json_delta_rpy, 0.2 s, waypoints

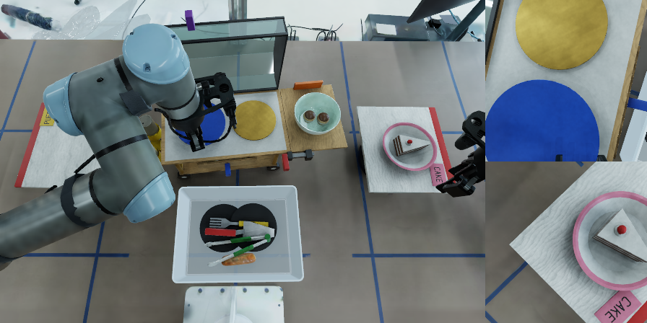R 344 -516 211, 0 0 -100, 68 -73 0, 56. L 466 78 233, 11 -1 -99, -95 -30 -10, 36. Camera 177 -26 811, 35 -1 -94, -2 -100 0

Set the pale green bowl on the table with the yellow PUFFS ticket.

{"right": {"position": {"x": 0.0, "y": 0.1, "z": 0.1}}, "left": {"position": {"x": 5.2, "y": -31.9, "z": -1.9}, "rotation": {"roll": 0.5, "pitch": -0.6, "yaw": -3.2}}}
